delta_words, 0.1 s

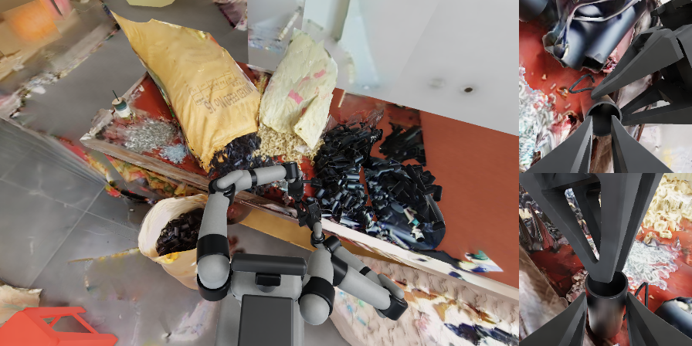R 199 1131 546, -44 20 88, 89 0 45, 31. L 190 1101 563, 24 94 -23, -10 -21 -97, 15. Camera 1174, 1 85 53, 100 -1 0

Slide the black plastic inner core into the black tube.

R right 0 tipaway 0 close 6 L left 5 up 3 tipaway 0 open 1
